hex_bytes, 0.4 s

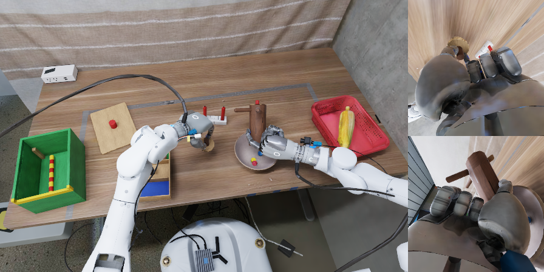R 202 747 512, -27 11 96, 93 28 23, 57, tips -55 -130 235, -54 -200 236, -20 -142 134, 1 -143 131, 21 -149 124. L 7 747 456, 3 100 8, 31 -8 95, 15, tips -61 153 217, -62 178 218, -32 149 122, -11 150 120, 9 156 113. Camera 850, 0 84 54, 100 0 0

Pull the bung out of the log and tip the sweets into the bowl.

800800800800800800DB58008008008008008008008008008008008008008008007837E9A39880829887FFF800800800800800800800800800800800800800800800
